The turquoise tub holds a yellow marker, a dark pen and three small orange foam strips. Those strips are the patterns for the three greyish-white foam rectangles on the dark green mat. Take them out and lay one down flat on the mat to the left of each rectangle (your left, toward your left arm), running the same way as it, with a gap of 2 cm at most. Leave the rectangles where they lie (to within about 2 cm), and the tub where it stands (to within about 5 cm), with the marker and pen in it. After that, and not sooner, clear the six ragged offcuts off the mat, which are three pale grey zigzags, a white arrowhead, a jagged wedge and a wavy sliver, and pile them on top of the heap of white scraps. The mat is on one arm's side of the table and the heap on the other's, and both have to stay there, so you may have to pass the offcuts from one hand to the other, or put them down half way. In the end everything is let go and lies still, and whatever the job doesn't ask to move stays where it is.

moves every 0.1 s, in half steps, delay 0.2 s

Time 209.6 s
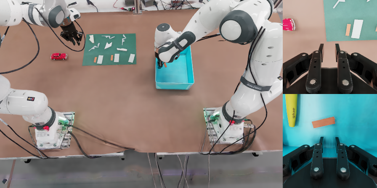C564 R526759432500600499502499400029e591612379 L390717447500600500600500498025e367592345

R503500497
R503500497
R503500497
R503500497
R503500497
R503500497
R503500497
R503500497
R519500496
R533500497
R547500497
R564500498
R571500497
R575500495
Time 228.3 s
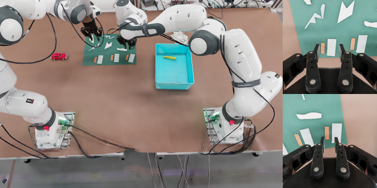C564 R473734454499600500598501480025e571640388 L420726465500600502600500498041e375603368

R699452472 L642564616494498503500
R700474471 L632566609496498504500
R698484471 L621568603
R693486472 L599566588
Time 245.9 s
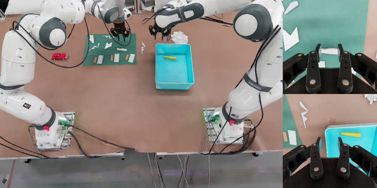C564 R521721460499600502600501492040e599608379 L456744480500600499600500493036e393631389

R393632570494490497500 L405502498501514499500
R432628553497490497500 L438504501501510499500
R459618541497490497500 L458508501501508499500
R481588532497492497500 L477506505500506497500
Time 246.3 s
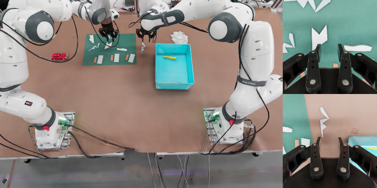C564 R502736468499600501600501498040e586627391 L437745480499600499599501486036e384624388

R489562527499494499500 L490502507501506499500
R492532524 L495498510
R494514520 L500496511
R494506517 L500494511
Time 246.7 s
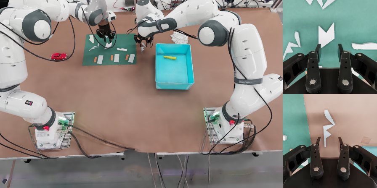C564 R499750470501600499600499501040e581638396 L433746479499600499599501485036e382622387

R495506515 L500494511
R498508513 L498494510
R498510513 L498496510
R498510510 L498498507
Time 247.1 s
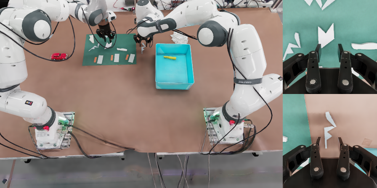C564 R498750471500600500600500502040e581640396 L433746479499600500599501483036e382622387

R498508507 L501500504
R500506503 L504502502
L507502502
R500498497 L507502502
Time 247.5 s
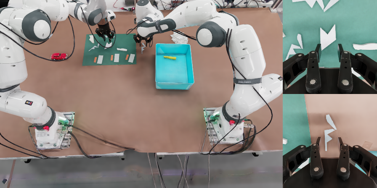C564 R498751473500600500600500502040e580641397 L432746480499600500598501483036e382622387

R499496496 L504502502
R500496494
R500496494
R502498496
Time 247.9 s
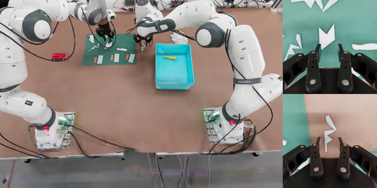C564 R498752473501600500600499502040e580642397 L433745480500600500599500483036e383622387

R503498497
R503498497
R503498497
R502512493 L495518510499500499527
R500526489 L490534518499500499527
R500540489500504500500 L488552522499500499526
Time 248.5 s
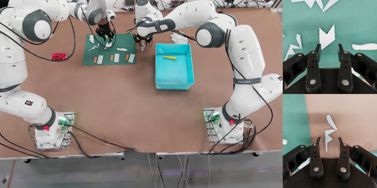C564 R497752473500600500600500503040e580643397 L433746480500600500599500483036e383622387

R499550490501506501500 L491566522499500499513
R496548493501508501500 L495568518
R496542498503508503500 L501562513
R497530500504508502500 L501548510
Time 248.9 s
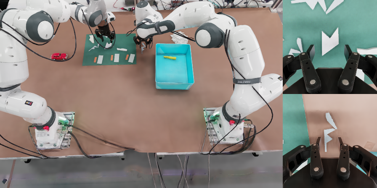C564 R498755472501600498600499502040e580644397 L431752482499600499599501483063e383626390

R496522504504506502500 L503532509
R497516506504506502500 L501516507
R497514506504506502500 L501506507
R497514506504506502500 L500500506
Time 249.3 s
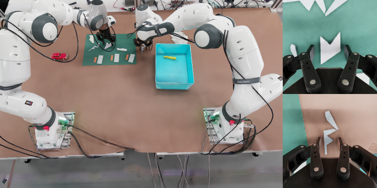C564 R498759471501600498600499501040e579646398 L431760482500600498599500483062e384630392

R497512506504506502500 L500500506
R497512506504506502500 L498500504
R497512506504506502500 L498502504
R498510504 L498502504
R499508501
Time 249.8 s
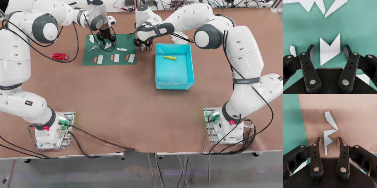C564 R498760471500600498600500500040e579646398 L431760483500600498599499483062e384631393

R500508500
R501508499
R501508499
R501508499
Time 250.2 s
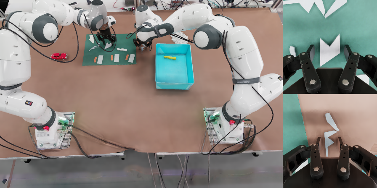C564 R497760472500600499600500498040e579646398 L431760483501600499599499483062e384631393

R501508499
R501508499
R501508499
R501508499
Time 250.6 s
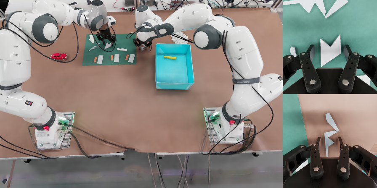C564 R497760472500600500600500498040e579646398 L431760483500600499598500483062e384631393

R501508499
R501508499
R501502499500500500460 L501498499500498500460
R501496499500500500460 L501498499500498500460
R503496497500500500461 L501498499500498500460
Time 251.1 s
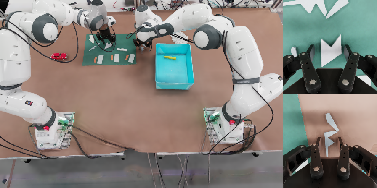C564 R497760472500600500600500498040e579646398 L430760483500600499598500483062e384631393

R503494494500500500478 L501500499500498500460
R504494493500500500480 L501500499500498500460
R504494493500500500480 L501500499500498500460
R504494493499498499480 L501500499500498500460
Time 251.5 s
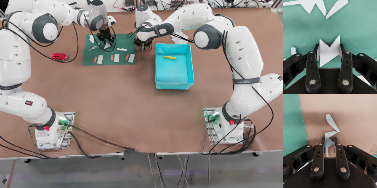C564 R497759472500600500600500498020e579646398 L431760483500600499598500483042e384631393

R504494493
R504494493
R506494492
R506494492
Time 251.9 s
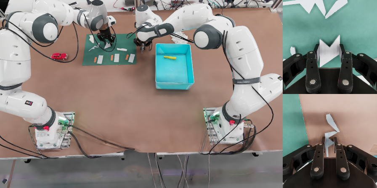C564 R497759472500600500600500498020e579646398 L431760483500600499599500483042e384631393

R506494492
R504494493
R504494496
R503494497
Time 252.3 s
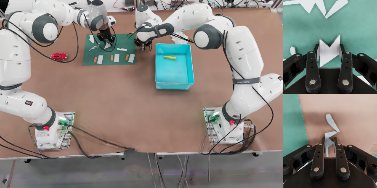C564 R497759472500600500600500499020e579645397 L431760483500600499599500483042e384631393

R503494500
R501494501
R501494501
R500494503
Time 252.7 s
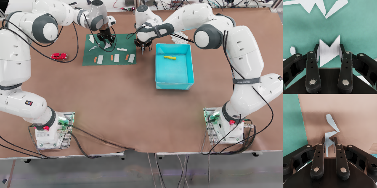C564 R497759471500600500600500499020e579645397 L431760483500600499599500483042e384631393

R500494503
R500496503
hold
hold
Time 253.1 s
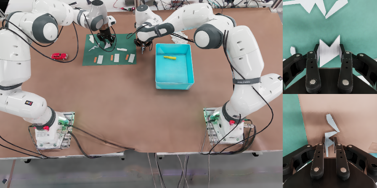C564 R498759471501600500600499499020e579644397 L431760483500600499599500483042e384631393

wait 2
R500480503
R500458503
R510410505499498501490 L501480499
R515370505499494501490 L504460499
R546344511497488503490 L534428495500498500490
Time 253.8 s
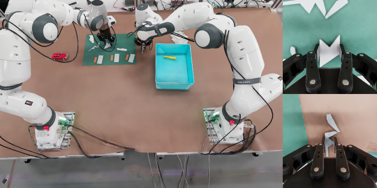C564 R498756472501600500600499500020e580643397 L431760483500600499599500483042e384631393

R575338515497484503490 L563400491500496500490
R614364522496480504490 L605400484499492501490
R641394524494478505490 L639412479498490504490
R660436528493476504490 L665442474498490504490
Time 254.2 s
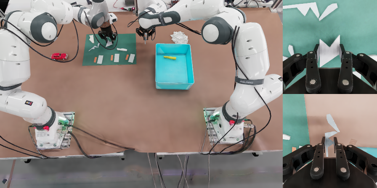C564 R505734477502600502600497507020e585632395 L436753484502600500599498485042e385629391

R667464529493474504490 L678468476497490503490
R666488531493472507490 L679494483497488503490
R660500533494472508490 L674510493497488503490
R653514537495470510490 L663522501500486500490
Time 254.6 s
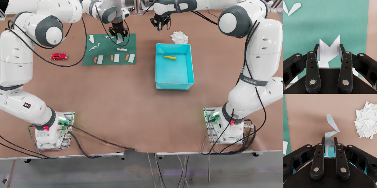C564 R531722485504600501598496520020e598621393 L460742479501600501599499490042e394631388

R649524542498470510490 L654528506503486500490
R630548540498470510490 L634534506509488495490
R612566538500472511490 L619536507513490491490
R580586529501474510490 L589542504513492491490
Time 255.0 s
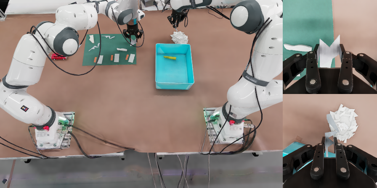C564 R558724492504600499593496537020e609617393 L484744476502600501600498497042e405644388

R553604527501474510490 L565544508512492492490
R523610522501476507490 L538536508507494496490
R505612520501478507490 L521530511506498497490
R492598521503482506490 L514522509
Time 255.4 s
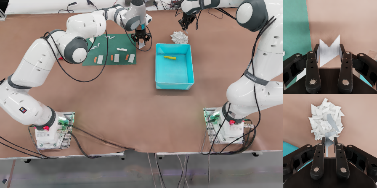C564 R575735495503600499587498550020e616618396 L497751476507600505600493502042e412655388

R489584521504484504490 L512516507
R491564522506490503490 L511514503
R492548524506494503490 L511512503
R492530524504498502490 L511512503
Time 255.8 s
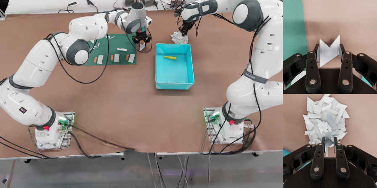C564 R576748495501600497581501558020e616624400 L498756476508600506600492503042e412658388

R494518525 L511510503
R492512527 L511506503
R492510527507500502490 L511502503
R492510527507500502490 L511500503
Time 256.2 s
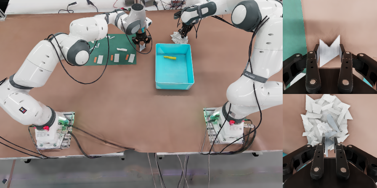C564 R576752494501600497581501559020e616626401 L497758476508600506600492503042e412660388

R492510527 L513498502
R494512522 L513498502
R494510517 L511498500
R495508513 L510500499
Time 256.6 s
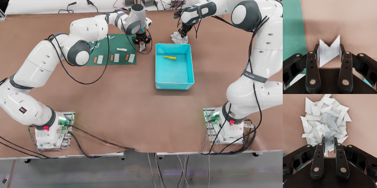C564 R575752496500600499580500560020e616626402 L498758477508599506600492503042e413660388

R496504507 L504500499
R497500503
hold
R499496499
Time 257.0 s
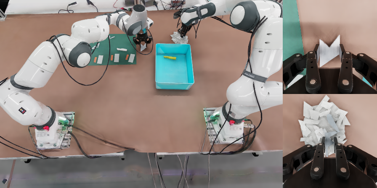C564 R575754498500600500580500560020e616628403 L499758477507599508600493502042e414661387

R500496497
R503498497
R503498497
R503498497
